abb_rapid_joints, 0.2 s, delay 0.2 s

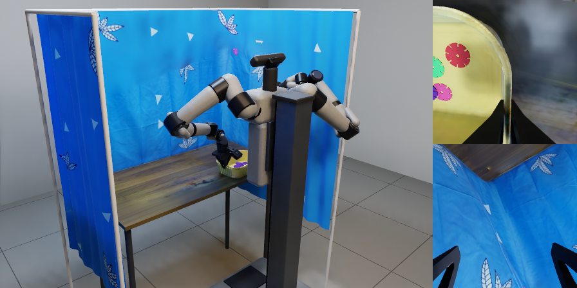R joints -162 151 -119 -142 -35 -61 -73, 199 -253 386, 78 -1 -63, 29 89 34, 89. L joints -42 48 -80 -126 -54 -7 -68, 263 6 59, 1 -13 -99, -15 98 -13, 6. Camera -1081 1152 824, 73 -59 -34, -63 -78 0
T_ROB_R: MoveAbsJ [-161.7,151.5,-119.2,-142.2,-34.7,-60.6,-73.0], vmax, fine, tool0;
T_ROB_R: g_MoveTo 89.0;
T_ROB_L: MoveAbsJ [-41.9,47.7,-79.6,-125.7,-54.1,-7.3,-67.9], vmax, fine, tool0;
T_ROB_L: g_MoveTo 5.8;

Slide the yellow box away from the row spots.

T_ROB_L: MoveAbsJ [-42.4,51.1,-80.4,-127.0,-55.0,-8.3,-66.3], vmax, fine, tool0;
T_ROB_L: g_MoveTo 0.6;
